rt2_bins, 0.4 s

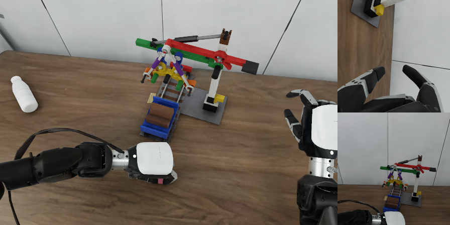R 528 -302 188, 75 27 -60, 61 6 79, 28, tips -9 131 178, -6 180 173, -12 129 110, -34 125 105, -51 127 109. L 343 0 8, -26 -7 -96, 3 -100 6, 12, tips 50 140 168, 46 173 161, 41 132 105, 62 128 97, 78 128 96. Camera 170 -50 759, 46 6 -88, 12 -99 -1

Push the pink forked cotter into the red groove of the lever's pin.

0 128 128 128 128 128 128 171 128 128 128 128 128 128 128 128 128 128 128 128 128 128 128 128 127 127 128 128 128 255 128 128 128 128 128 128 128 128 128 128 128 128 128 128 128
